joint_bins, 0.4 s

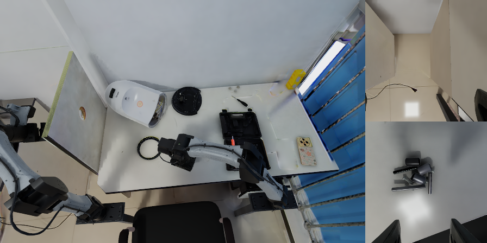R joints 66 131 116 -75 0 91, 176 6 66, 0 -1 -100, -42 -91 1, 45. L joints 42 90 110 -89 19 37, 273 567 300, 47 -1 -88, 0 -100 1, 98. Camera -102 15 956, 51 -2 -86, -6 -100 -1

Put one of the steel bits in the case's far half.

128 129 129 127 128 128 116 128 128 128 128 128 128 255
